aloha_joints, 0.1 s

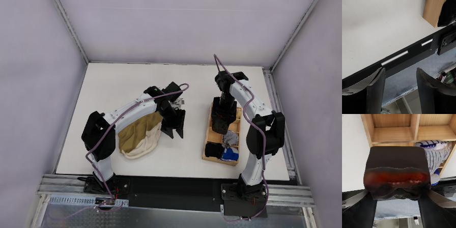R joints 17 107 94 -80 0 27, 283 -201 134, -7 -2 -100, -17 -98 4, 51. L joints -42 104 88 -60 23 -36, 213 -2 145, -8 -43 -90, -13 -89 44, 40. Camera -168 7 973, 50 3 -87, 5 -100 0
[-0.738, 1.817, 1.542, -1.045, 0.394, -0.633, 0.46, 0.291, 1.876, 1.632, -1.403, -0.006, 0.469, 0.59]

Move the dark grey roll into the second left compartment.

[-0.738, 1.817, 1.542, -1.045, 0.394, -0.633, 0.46, 0.335, 1.758, 1.508, -1.350, -0.011, 0.529, 0.12]
